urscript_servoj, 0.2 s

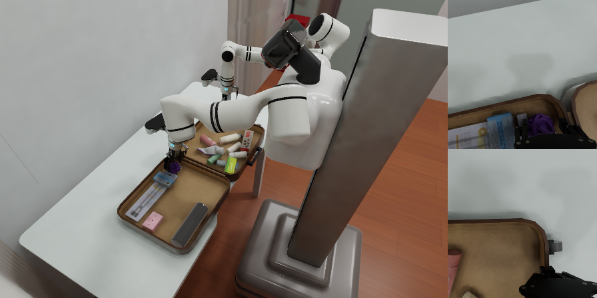R joints 37 100 -100 -68 39 93 24, 359 -265 51, 1 0 -100, -7 -100 0, 6. L joints -67 -93 157 63 -71 -50 -47, 423 114 51, 25 -7 -96, -26 -97 1, 56. Camera -72 711 894, 29 -64 -71, -91 -42 0
servoj([0.6406, 1.7490, -1.7415, -1.1826, 0.6884, 1.6199, 0.4110]) # right
rq_move(230) # right
servoj([-1.1726, -1.6236, 2.7449, 1.1021, -1.2324, -0.8746, -0.8239]) # left
rq_move(23) # left

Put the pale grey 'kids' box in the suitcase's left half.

rq_move(255) # right
servoj([-1.1962, -1.5513, 2.6950, 1.1912, -1.2391, -0.9405, -0.8431]) # left
